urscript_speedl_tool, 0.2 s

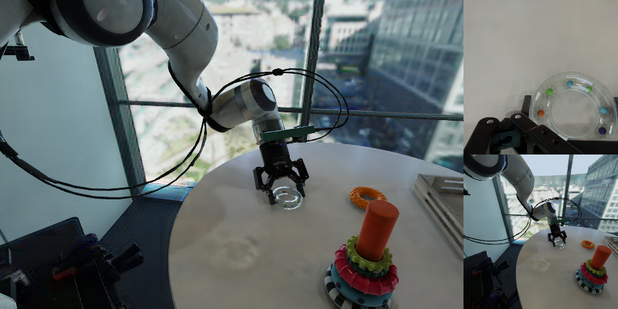R 145 428 539, 22 74 -64, -94 0 -33, 84. Camera 436, -1 47 88, 100 1 0

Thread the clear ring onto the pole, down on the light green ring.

speedl(in_tool([0.000, 0.000, 0.000, 0.00, 0.00, 0.00]), a=5)
rq_move(130)
